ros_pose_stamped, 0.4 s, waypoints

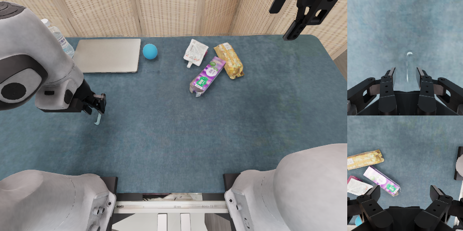R 327 -247 318, -1 0 -100, -100 0 1, 85. L 273 256 56, 0 0 -100, 3 100 0, 36. Camera 9 -14 524, 45 0 -89, -2 -100 -1
right_pose: {position: {x: 0.3272, y: -0.2467, z: 0.3185}, orientation: {x: 0.708, y: -0.706, z: -0.003, w: 0.001}}
right_gripper: {position: 0.0849}
left_pose: {position: {x: 0.2734, y: 0.2558, z: 0.0559}, orientation: {x: 0.013, y: 1.000, z: -0.001, w: 0.002}}
left_gripper: {position: 0.0364}

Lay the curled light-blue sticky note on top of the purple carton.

left_pose: {position: {x: 0.2737, y: 0.2574, z: 0.0429}, orientation: {x: 0.017, y: 1.000, z: -0.001, w: 0.001}}
left_gripper: {position: 0.0283}
